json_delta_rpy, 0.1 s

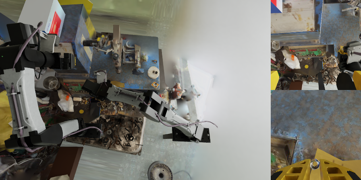R 290 211 289, 65 13 -74, 19 -98 0, 10. L 272 347 573, 48 -3 -88, -2 -100 2, 94. Camera -39 12 1132, 32 1 -95, 4 -100 1

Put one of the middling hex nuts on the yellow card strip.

{"right": {"position": {"x": 0.2, "y": 0.4, "z": 0.7}, "grip": 0.25}}
